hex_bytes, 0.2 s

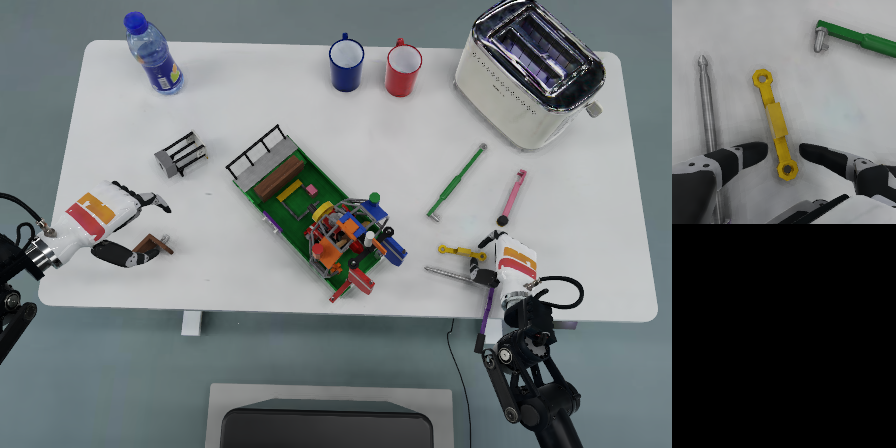R 275 988 242, -39 85 36, 45 -17 88, 22, tips -8 110 204, -9 155 207, -16 119 145, -37 123 145, -55 128 144. L -290 799 233, 55 83 -4, 39 -22 89, 64, tips -16 103 186, -14 193 188, 1 134 131, 21 141 129, 39 150 128. Camera 1023, 0 96 29, 100 0 0

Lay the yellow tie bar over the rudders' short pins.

7F47D88B8800800800BDA800800800800800800800800800800800800800800800800800800800800800494800800800800800800800800800800800800800800800
